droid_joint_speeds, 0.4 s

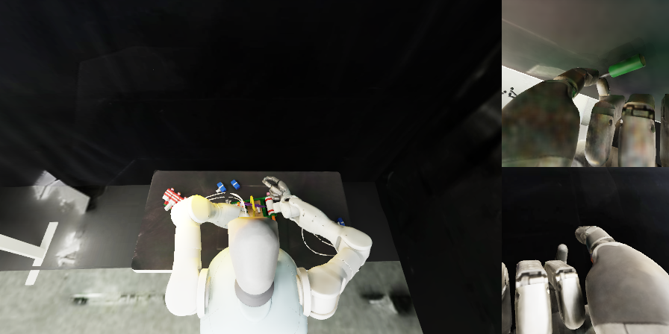R joints 63 -46 6 91 -6 -28 5, 561 -77 208, 46 89 8, -67 29 69, 23, tips -36 -79 201, -32 -107 200, -18 -76 102, 2 -77 94, 20 -85 82. L joints 101 -6 -54 87 -119 -32 30, 249 -22 26, -13 2 -99, -33 -94 3, 3, tips -39 94 189, -40 103 189, -20 77 100, 0 79 94, 18 86 83. Camera -91 25 1366, 54 -2 -84, -2 -100 1

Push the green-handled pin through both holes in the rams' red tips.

[-0.37, 0.07, 0.39, 0.34, 1.03, -0.03, -0.18, 0.73, 0.000, 0.000, 0.000, 0.000, 0.000, 0.000, 0.000, 0.000, 0.000, 0.000, 0.000, 0.000, 0.000, 0.000, 0.000, 0.38, -0.76, -0.25, 0.57, 0.54, -0.07, -0.19, 1.00, 0.000, 0.000, 0.000, 0.000, 0.000, 0.000, 0.000, 0.000, 0.000, 0.000, 0.000, 0.000, 0.000, 0.000, 0.000]
